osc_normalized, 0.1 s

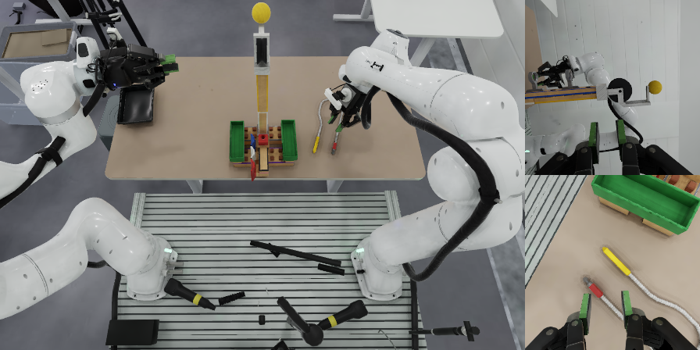R 418 -254 119, -27 33 -90, 85 52 -6, 34. L 382 231 453, 19 -98 2, -1 1 100, 20. Camera -192 -1 1043, 41 1 -91, 0 -100 -1

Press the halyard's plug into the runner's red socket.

[0.004, -0.025, -0.038, -0.007, -0.028, 0.112, 0.18, 0.000, 0.000, 0.000, 0.000, 0.000, 0.000, 0.52]
